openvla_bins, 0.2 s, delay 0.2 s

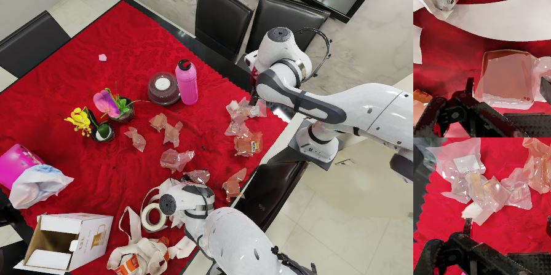R 210 -186 874, 0 33 94, -27 91 -32, 87. L -41 229 944, 24 4 97, -75 -62 22, 79. Camera 1022, 0 -32 -95

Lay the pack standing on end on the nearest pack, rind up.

128 128 128 128 128 128 255 129 128 133 128 128 128 232
